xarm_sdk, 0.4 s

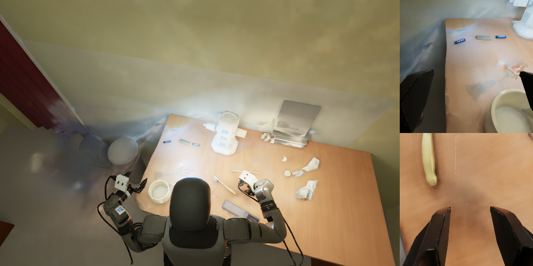R 238 -238 44, 23 30 -93, 80 -60 0, 37. L 229 276 167, 89 -36 -29, -36 -93 6, 82. Camera -128 -25 1074, 56 3 -83, 5 -100 0
right.set_servo_cartesian([237.8, -237.5, 44.0, 180.0, -22.2, 52.9])
right.set_gripper_position(386)
left.set_servo_cartesian([229.3, 275.5, 166.7, 168.0, -72.9, -9.4])
left.set_gripper_position(850)

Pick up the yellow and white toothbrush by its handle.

right.set_servo_cartesian([236.8, -211.0, 42.3, 180.4, -22.0, 53.7])
right.set_gripper_position(379)
left.set_servo_cartesian([229.3, 275.6, 166.8, 168.1, -72.9, -9.5])
